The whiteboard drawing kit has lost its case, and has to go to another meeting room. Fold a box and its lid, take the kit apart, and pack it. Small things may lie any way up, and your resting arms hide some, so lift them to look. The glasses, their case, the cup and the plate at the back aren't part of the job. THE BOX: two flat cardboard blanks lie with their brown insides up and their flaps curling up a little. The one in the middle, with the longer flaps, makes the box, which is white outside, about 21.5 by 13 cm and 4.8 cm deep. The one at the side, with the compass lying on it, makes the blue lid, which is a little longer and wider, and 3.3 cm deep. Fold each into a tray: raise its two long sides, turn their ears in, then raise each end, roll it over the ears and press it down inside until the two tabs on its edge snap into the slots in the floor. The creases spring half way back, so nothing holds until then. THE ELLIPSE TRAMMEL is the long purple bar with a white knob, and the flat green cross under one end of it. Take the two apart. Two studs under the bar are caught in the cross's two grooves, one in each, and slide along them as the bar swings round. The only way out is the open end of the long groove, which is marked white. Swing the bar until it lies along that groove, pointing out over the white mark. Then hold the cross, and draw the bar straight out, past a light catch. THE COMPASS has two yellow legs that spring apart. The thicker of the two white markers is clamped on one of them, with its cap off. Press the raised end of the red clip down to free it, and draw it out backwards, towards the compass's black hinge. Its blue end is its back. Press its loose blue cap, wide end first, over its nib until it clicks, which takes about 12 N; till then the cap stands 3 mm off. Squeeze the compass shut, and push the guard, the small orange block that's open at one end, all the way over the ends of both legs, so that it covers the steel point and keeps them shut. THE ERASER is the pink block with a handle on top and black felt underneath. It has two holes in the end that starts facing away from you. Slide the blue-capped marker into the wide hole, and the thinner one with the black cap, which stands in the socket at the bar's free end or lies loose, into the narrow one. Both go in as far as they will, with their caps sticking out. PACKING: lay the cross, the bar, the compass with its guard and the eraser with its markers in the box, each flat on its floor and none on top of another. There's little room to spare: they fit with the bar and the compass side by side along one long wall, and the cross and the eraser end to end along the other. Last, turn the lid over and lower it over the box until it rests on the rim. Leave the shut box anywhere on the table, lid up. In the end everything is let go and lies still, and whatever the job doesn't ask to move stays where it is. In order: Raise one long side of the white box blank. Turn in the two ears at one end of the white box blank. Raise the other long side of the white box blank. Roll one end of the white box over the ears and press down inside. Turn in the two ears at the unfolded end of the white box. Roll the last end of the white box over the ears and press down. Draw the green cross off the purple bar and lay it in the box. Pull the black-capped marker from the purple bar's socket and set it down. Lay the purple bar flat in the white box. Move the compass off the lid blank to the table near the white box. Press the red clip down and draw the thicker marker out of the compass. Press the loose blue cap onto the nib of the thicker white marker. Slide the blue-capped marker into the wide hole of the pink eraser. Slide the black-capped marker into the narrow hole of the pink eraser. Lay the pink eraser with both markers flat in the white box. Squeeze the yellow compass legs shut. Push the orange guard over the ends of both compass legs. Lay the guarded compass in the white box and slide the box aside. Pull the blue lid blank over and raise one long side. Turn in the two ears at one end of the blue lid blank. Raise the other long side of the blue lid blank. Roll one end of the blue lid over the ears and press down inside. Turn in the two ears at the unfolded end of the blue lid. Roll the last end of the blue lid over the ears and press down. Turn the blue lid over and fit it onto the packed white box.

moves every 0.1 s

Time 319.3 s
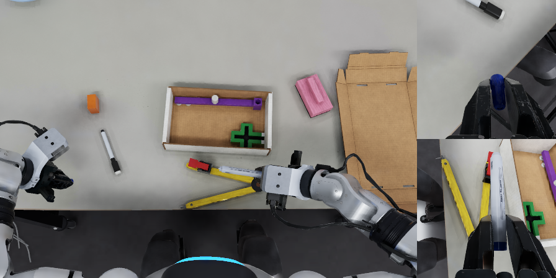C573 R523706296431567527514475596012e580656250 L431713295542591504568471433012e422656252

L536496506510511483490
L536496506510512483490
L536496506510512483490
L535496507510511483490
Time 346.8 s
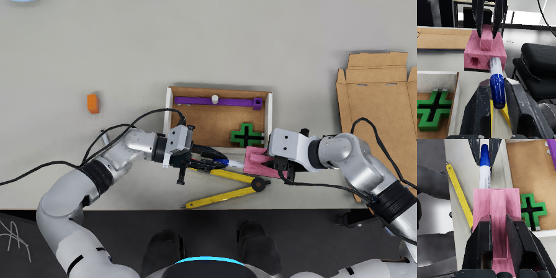C573 R526700302433573510516501599014e578656258 L509706303598513484485488402012e438680277

L514500497
L513499497
L511499497
L509499497
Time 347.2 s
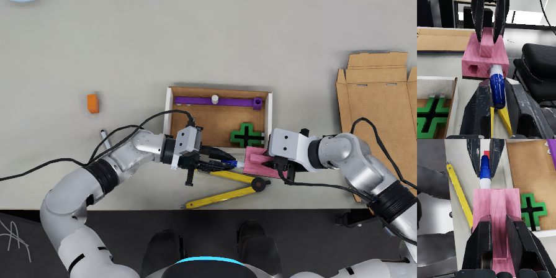C573 R526700302433573510516501599014e578656258 L513706302598513484486488402012e440681278

L507500498
L507499498
L509499497
L508498497
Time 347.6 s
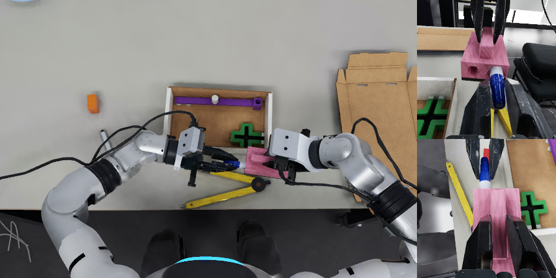C573 R527701302433574510516501599014e578656258 L514706302598514484486487402012e440681278

R498499499 L506498497
R497499499 L505498497
R497499499 L502498497
R497499499 L500498497
R497499499 L501498497
R497499500 L502498497
R498499500 L502498498
R498499500 L502498498
R498499500 L502498498
R498499500 L502498498
R498499500 L503498498
R498499499 L503498498
R498499499 L503498498500501498515
R498499499 L503498497500501498515
